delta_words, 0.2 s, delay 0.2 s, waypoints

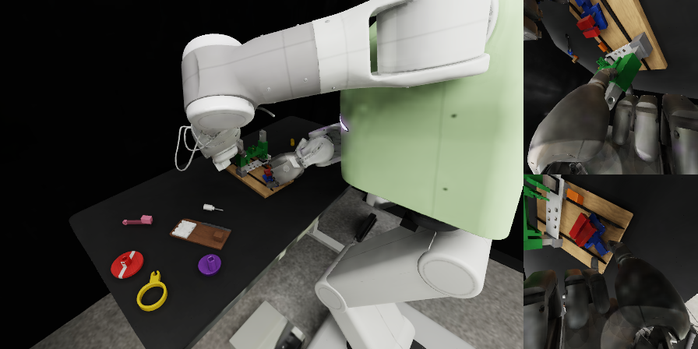R 55 523 710, -23 71 67, 94 -1 33, 35, tips -47 -75 198, -46 -119 199, -24 -79 96, -4 -83 91, 16 -88 80. L -84 455 782, 41 84 36, -68 2 74, 30, tips -44 75 197, -44 115 197, -25 76 99, -5 79 94, 14 82 85. Camera 564, 0 57 82, 100 0 0

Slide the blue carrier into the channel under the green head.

R left 2 down 5 away 2 tipaway 0 close 1 L tipaway 0 close 30t500499500i500500500r500500500
